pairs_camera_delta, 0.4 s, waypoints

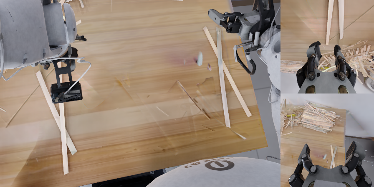R 223 -217 753, -37 -68 63, 93 -29 23, 120. L -214 -79 796, -17 19 97, -97 16 -20, 41. Camera 857, 18 -17 -97

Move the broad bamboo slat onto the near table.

L: position x=-10 y=+11 z=+48 rotation rx=+0.3 ry=+0.6 rz=+5.6 grip=-1
